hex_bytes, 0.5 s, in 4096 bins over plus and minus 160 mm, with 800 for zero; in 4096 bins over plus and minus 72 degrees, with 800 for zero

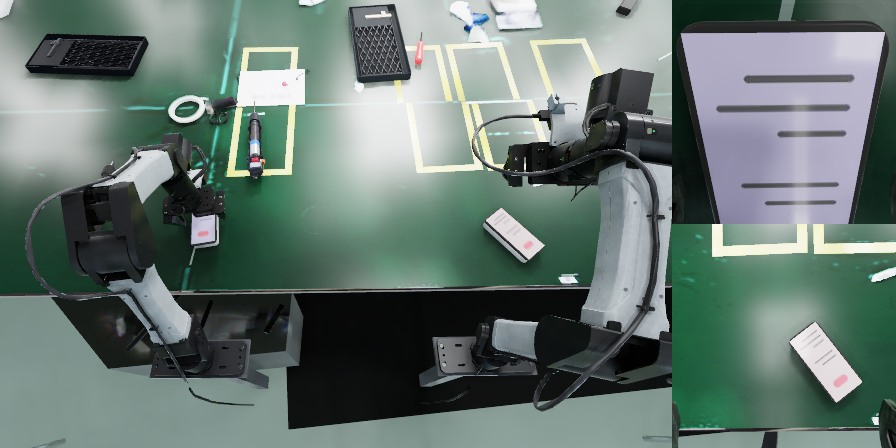R 343 548 389, -2 88 48, 100 1 1, 98. L -358 816 445, 1 100 0, 99 -1 17, 98. Camera 848, -2 89 46, 100 2 0

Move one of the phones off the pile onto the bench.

8008008008008008000008238027E8800800800000
